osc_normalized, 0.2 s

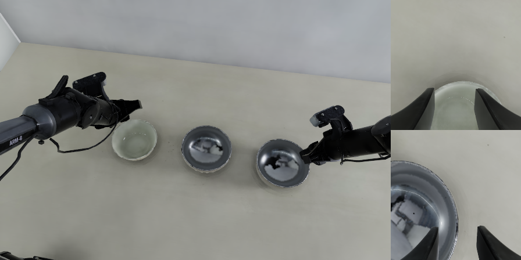R 384 -271 85, 23 37 -90, 57 -80 -18, 35. L 397 242 119, 50 0 -87, 35 -92 20, 36. Camera 31 -23 728, 50 8 -86, 15 -99 0

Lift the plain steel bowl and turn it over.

[0.009, 0.016, -0.038, 0.000, 0.000, 0.000, 0.29, 0.000, 0.000, 0.000, 0.000, 0.000, 0.000, 0.27]
